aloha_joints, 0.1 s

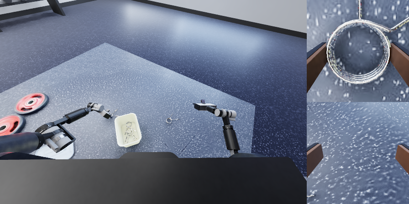R joints 110 -78 -87 -77 17 52 -7, 690 -456 233, 72 2 -69, 1 -100 -2, 74. L joints -118 -81 134 -36 -37 42 22, 675 432 19, 21 -16 -96, -62 -78 0, 59. Torso joints 173. Base. Camera 136 -1 1028, 58 -3 -81, -1 -100 3
[-2.059, -1.422, 2.344, -0.636, -0.651, 0.727, 0.390, 0.80, 1.912, -1.354, -1.522, -1.347, 0.299, 0.900, -0.127, 1.00, 0.173, 0.000, 0.000, 0.000]

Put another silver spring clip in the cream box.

[-2.059, -1.423, 2.344, -0.634, -0.648, 0.726, 0.382, 0.24, 1.912, -1.354, -1.522, -1.347, 0.299, 0.900, -0.127, 1.00, 0.173, 0.000, 0.000, 0.000]
